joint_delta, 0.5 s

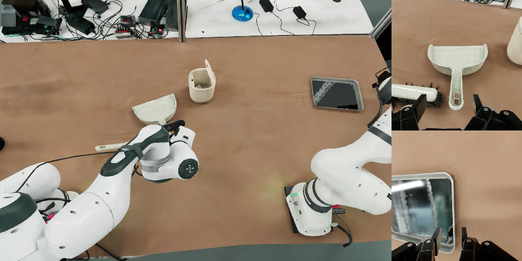R joints -43 55 -9 -61 23 98 -46, 533 -987 104, 5 38 -92, -13 -91 -39, 33. L joints 29 -42 -105 -133 7 138 -101, 275 83 165, 68 26 -68, 34 -94 -1, 67. Camera -173 -12 1133, 43 -3 -90, -4 -100 1

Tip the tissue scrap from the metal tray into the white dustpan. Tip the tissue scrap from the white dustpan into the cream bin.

R500500500500500500500501 L501498499504501502491501
